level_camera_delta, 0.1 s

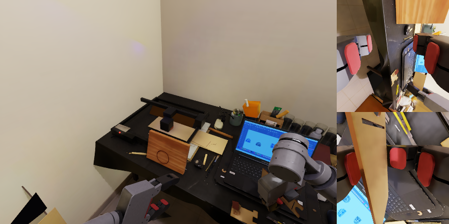R 474 727 358, 33 94 11, -89 35 -29, 1. L -1 701 399, 55 57 61, 38 -82 43, 106. Base. Camera 802, -1 56 83, 100 1 0

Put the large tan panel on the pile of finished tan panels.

R511500497500504501499 L500500500500500500500 B500500500
